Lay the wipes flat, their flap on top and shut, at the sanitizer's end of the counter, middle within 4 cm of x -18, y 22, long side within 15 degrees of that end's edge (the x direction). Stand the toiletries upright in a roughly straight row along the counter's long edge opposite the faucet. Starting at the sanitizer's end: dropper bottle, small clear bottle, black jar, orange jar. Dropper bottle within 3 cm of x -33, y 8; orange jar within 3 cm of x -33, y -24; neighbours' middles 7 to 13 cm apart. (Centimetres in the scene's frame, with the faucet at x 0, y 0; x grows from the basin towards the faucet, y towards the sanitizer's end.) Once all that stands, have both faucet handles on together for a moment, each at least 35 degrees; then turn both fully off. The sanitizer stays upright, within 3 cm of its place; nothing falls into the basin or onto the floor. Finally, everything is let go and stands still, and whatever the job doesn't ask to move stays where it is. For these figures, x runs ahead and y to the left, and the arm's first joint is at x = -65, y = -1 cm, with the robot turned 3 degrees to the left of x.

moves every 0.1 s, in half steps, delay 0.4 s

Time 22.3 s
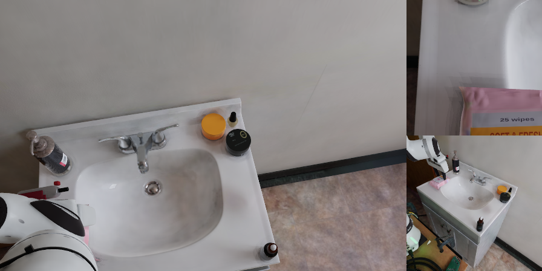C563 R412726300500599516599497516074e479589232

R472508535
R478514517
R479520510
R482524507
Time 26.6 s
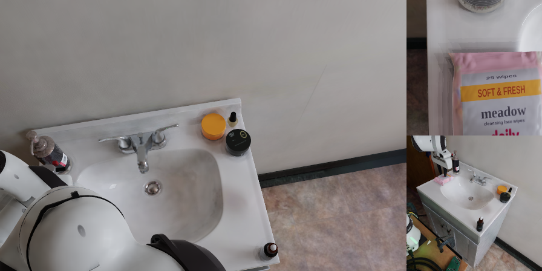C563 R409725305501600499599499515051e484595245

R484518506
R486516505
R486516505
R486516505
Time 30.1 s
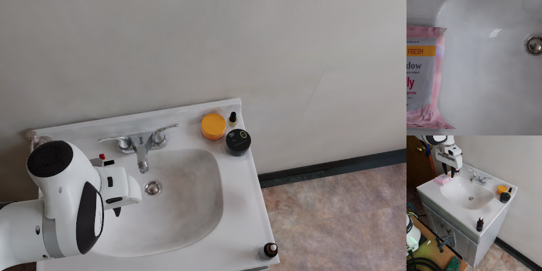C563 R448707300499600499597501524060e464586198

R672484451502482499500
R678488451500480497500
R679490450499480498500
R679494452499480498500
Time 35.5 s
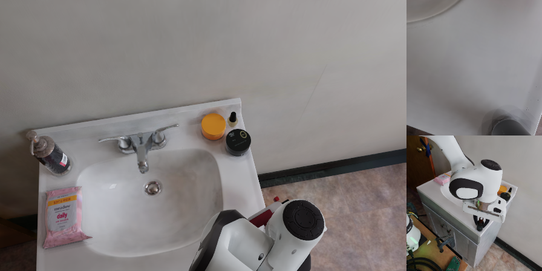C563 R541727283501600500587499549034e489584215

R497490500
R497498500
R496502498
R497502500
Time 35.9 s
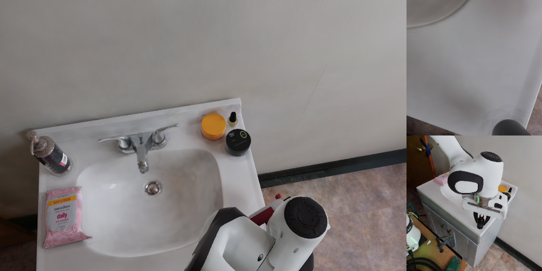C563 R542721282502600500587498549034e486584211

R497500503
hold
R500498506
R501498507
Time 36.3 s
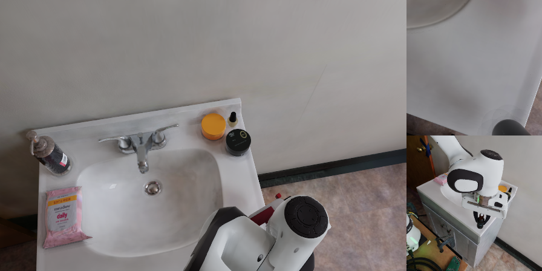C563 R541720282501600500587499549034e485583210

R500500506
R501502504
R500502503
R500504503
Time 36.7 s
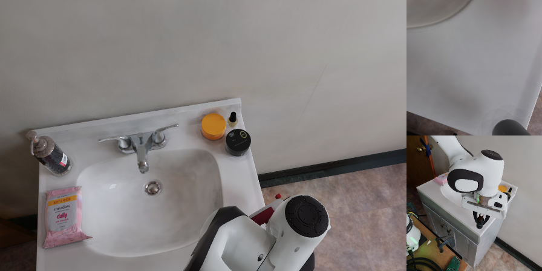C563 R541720282501600499587500549034e485583210

R498504501
R470502499501506502490
R441502496501514502490
R394500489500528500490
R357496482500538497490
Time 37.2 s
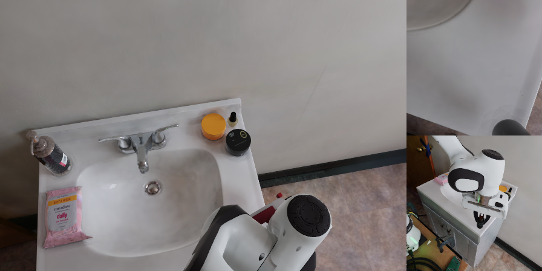C563 R541720282500600500587500549034e485583210

R333488473500546494490
R325484464501550492490
R328482459499552490490
R337482456501552489490
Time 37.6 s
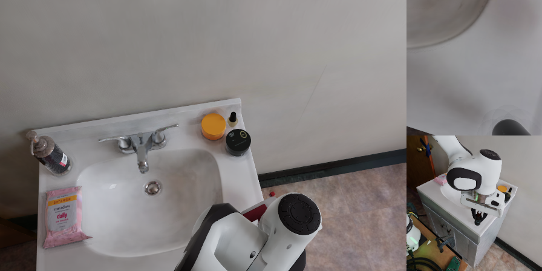C563 R530722284496600500591504540034e482584208

R343484457501554489490
R348488457501554489490
R352490462502554490490
R356492463504556489490
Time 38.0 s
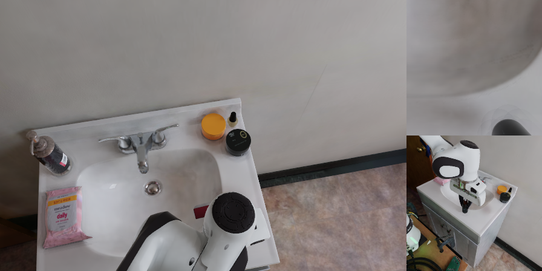C563 R501721282495600499598505519034e472585197

R359494466504556489490
R362496469501556489490
R388514475502548490490
R415530484501540492490
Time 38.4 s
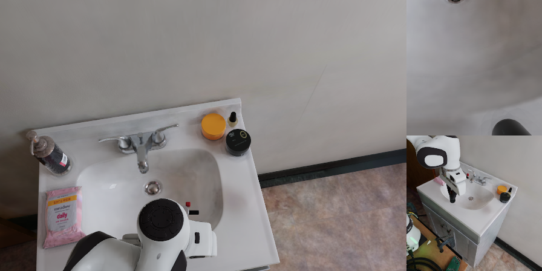C563 R473719279495600499600505494034e465588184

R457542493502528493490
R487550501502518496490
R504550505502512496490
R514552507500510497490
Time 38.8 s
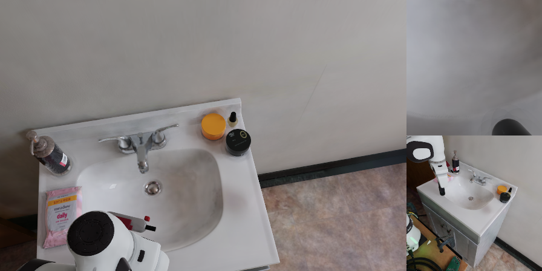C563 R452719274498600499596502473034e463590178

R515540505500510497490
R515528505502510496490
R515518505502508496490
R514512507503506495490
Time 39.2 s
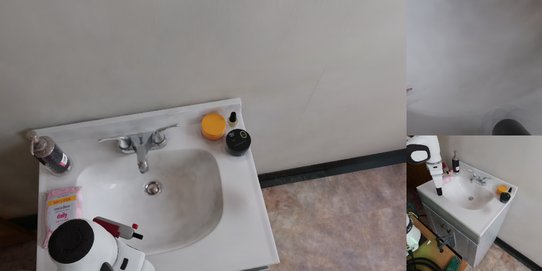C563 R448725274498600500595501469034e463589182

R514508507505506493490
R514508507505506493490
R514506504503506495490
R513506502
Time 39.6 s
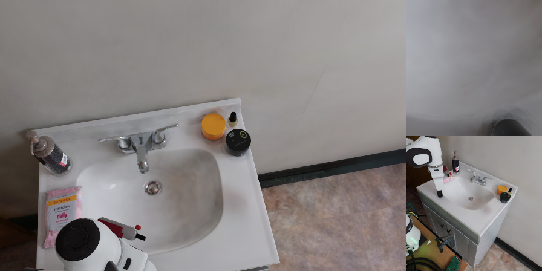C563 R448727274497600498595502468034e463588187

R511504501500502497528
R509504498500500497528
R506502498500498497522
R505502496499498498505
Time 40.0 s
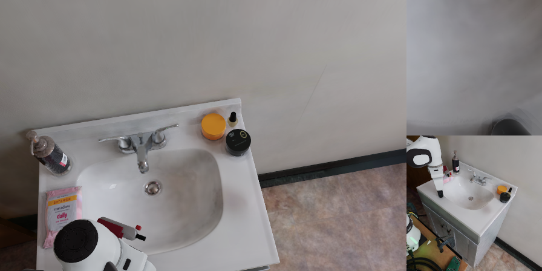C563 R449728275499600500594501465034e462588187

R503502497
hold
hold
hold
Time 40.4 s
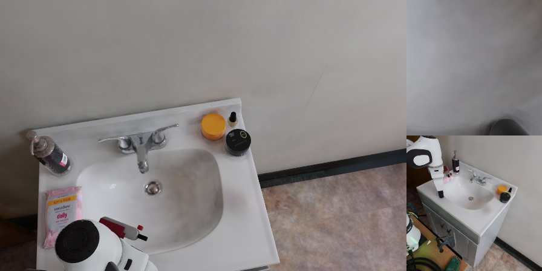C563 R450728275500600500594500465061e462588188

hold
hold
hold
R500476500
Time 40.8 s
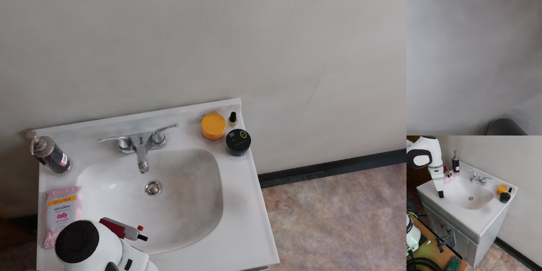C563 R450728275500600500594500465061e462588187

R500452500
R503404503
R504360507
R541370544504490499500
R577398576507480499500
R608444599503474500500
R626478613497472503500
R626498626492470507500
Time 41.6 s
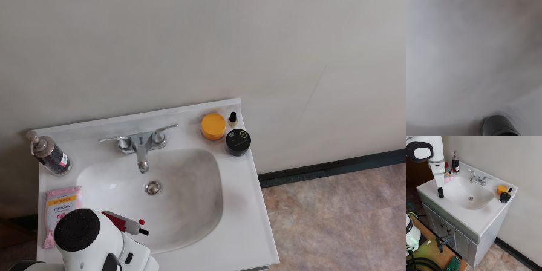C563 R452715277500600499593500464061e461590181

R621508639494468508500
R615512644494468511524
R613514648495468512524
R613512651496468511512
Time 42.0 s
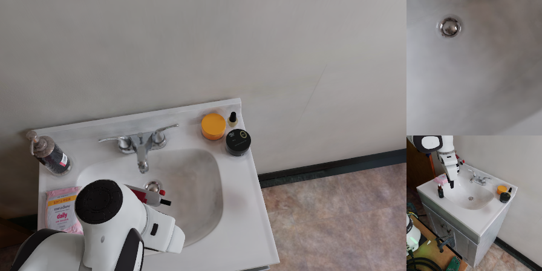C563 R469708290504600503596496474061e461590183

R615512652496468511500
R616512654498468510500
R616510654498468510500
R617510652498468510500
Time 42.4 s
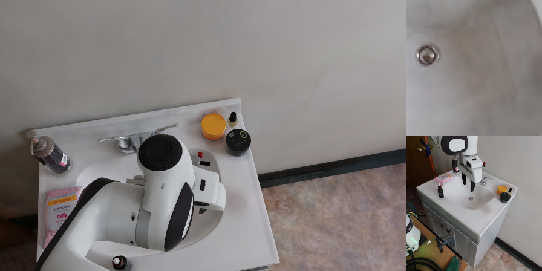C563 R493709310504600501599496489084e473585209

R618508650497468508500
R600506630495472507500
R582504612495476507500
R545500575495482507500
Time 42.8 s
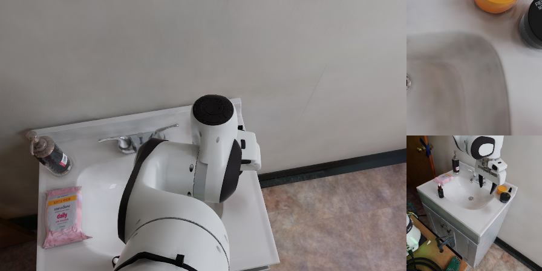C563 R512710331503600502600497503084e491588228

R517494546495486504500
R498488523497490503500
R491484511496492501500
R487480506497492500500
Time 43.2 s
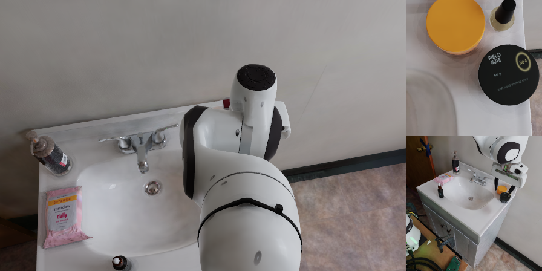C563 R527712345501600502599498512084e505594239

R487482503497492500500
R490484504498494501500
R494490500
R497494497
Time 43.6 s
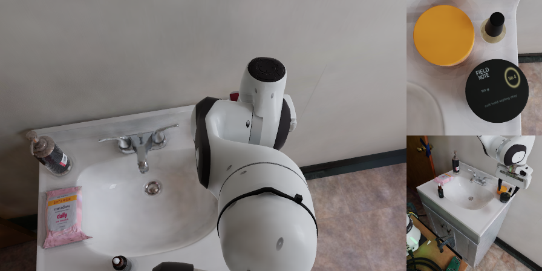C563 R529713349500600501599500514084e509598243

R499496496
R499498496
R499498496
R499498496
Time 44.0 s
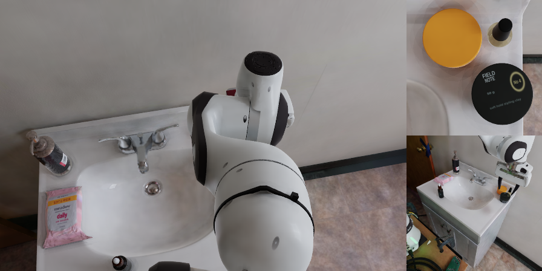C563 R528712350500600500599500517085e508598243

R499498496
R500498497
R500498497
hold
hold
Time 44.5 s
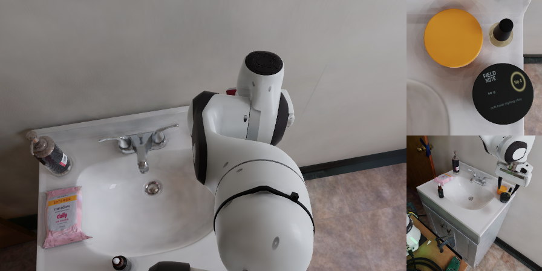C563 R528712350500600500599500517085e508598243

R499502496
R499502496
R500530503
R499556508
R500586518
R501608531
R500612543
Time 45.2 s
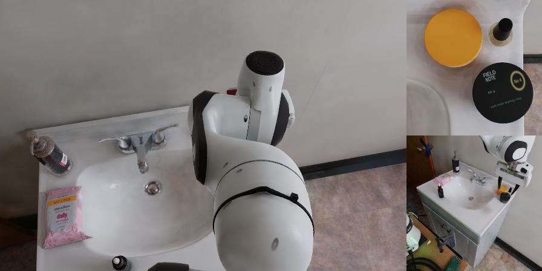C563 R528711350499600500599501517085e508598244

R500608548
R497580561
R498554571505502496500
R498534576505504496500
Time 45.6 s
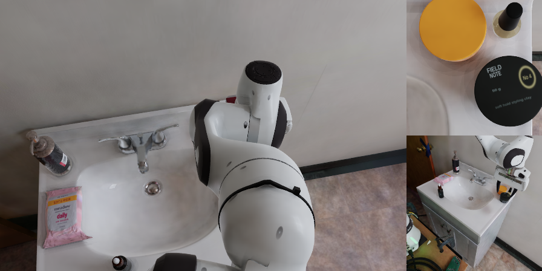C563 R527722349498600498598502518085e511601247

R499524575505504496500
R500520558502504496500
R502520538
R504518523
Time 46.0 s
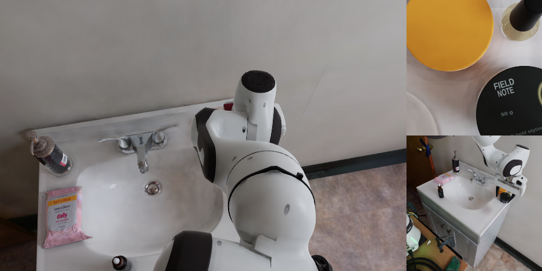C563 R526731354498600499598502518085e513607253

R505518517
R505516514
R503516513
R503516513
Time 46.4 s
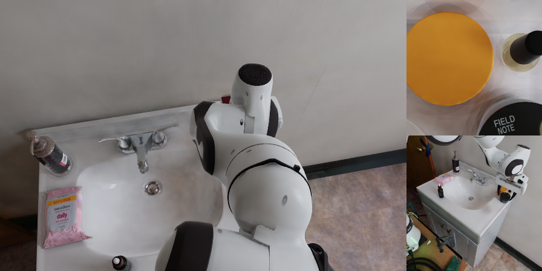C563 R525731358498600500598502518085e514609256

R503516513
R503516513499504496460
R503516513499504496460
R502514514500504497460
R502514511502502499460
R501514507500500500460
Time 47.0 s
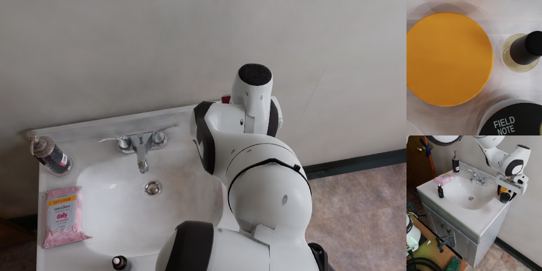C563 R525732358498600500598502518078e514609256

R497498500
R496482493
R496468495
R496456498
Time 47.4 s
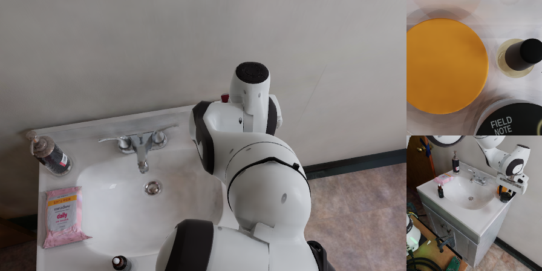C563 R526731360500600500599500517071e514610257

R496456498
R494458500
R493464495
R493468492
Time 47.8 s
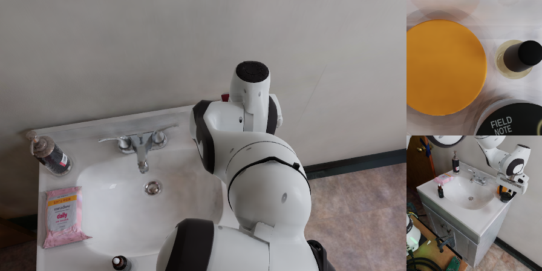C563 R526731360500600499599500517071e514610257

R493470492
R493470492
R493472492
R495478491
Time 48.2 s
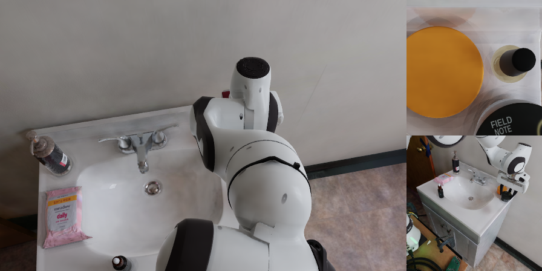C563 R526729361501600499599500517071e514610257

R496488490
R499498490
R501506492
R500506494
R500504500
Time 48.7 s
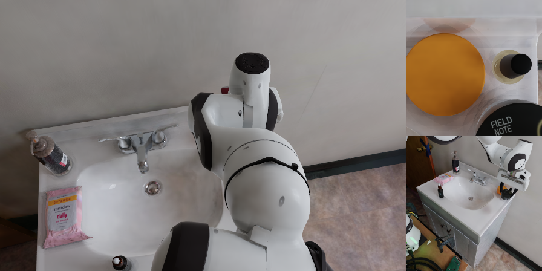C563 R525725361500600500599500516071e513609256

R498502504
R498500507
R500500506
R500500506
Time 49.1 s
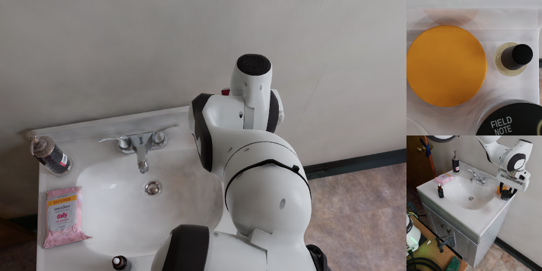C563 R526726359500600499599500517071e513608255

R501500504
hold
hold
hold
hold
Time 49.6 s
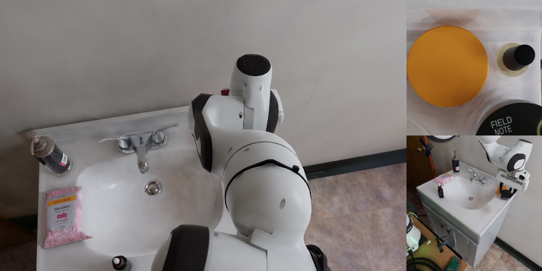C563 R525726360500600499599500517071e513608255

hold
R493500471500506500490
R484500442500512500490
R470496393500522500490
R460490354500530497490
R451484325499534496490
R448480309498536494490
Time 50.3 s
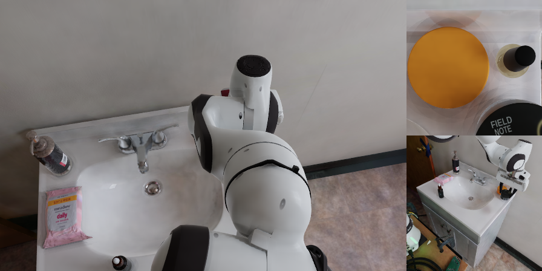C563 R525726358499600500599501516071e512606253

R445478304499536493490
R448478304499538493490
R449478305501538492490
R452478308501538492490
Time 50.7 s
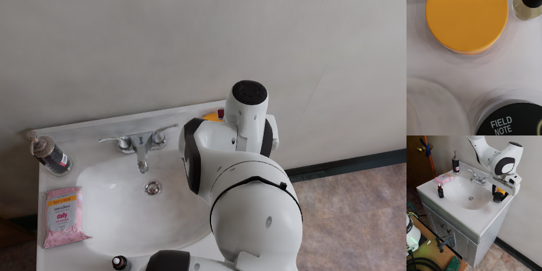C563 R518727339497600500600503502071e505597243

R453476313501536492490
R454476317502536490490
R459492347502528490490
R467508374505522490490
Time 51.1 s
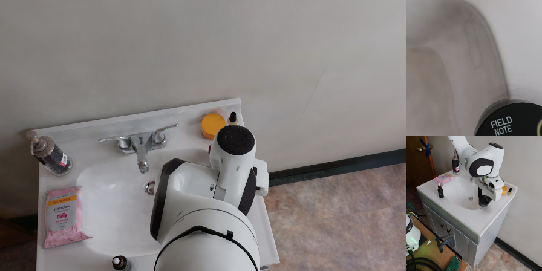C563 R511727315496600499599504487071e493588228

R480520425505514493490
R487528464503508495490
R489530494
R488532511
